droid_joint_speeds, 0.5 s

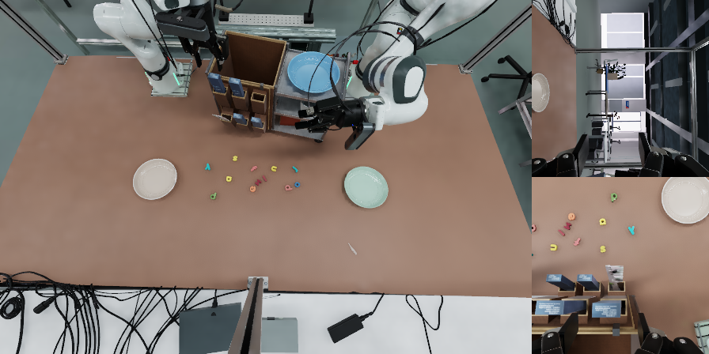R joints -6 -32 47 -116 17 100 49, 300 -156 426, 13 -2 -99, -23 -97 -1, 66. L joints 76 21 -102 -131 -99 129 46, 495 120 430, 17 -99 1, 1 1 100, 56. Camera 837 26 930, -32 0 -95, -2 100 1

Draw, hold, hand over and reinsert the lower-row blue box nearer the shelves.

[-0.10, 0.72, 0.18, 0.40, -0.28, -0.10, 0.16, 0.24, 0.00, 0.00, 0.00, 0.00, 0.00, 0.00, 0.00, 0.37]
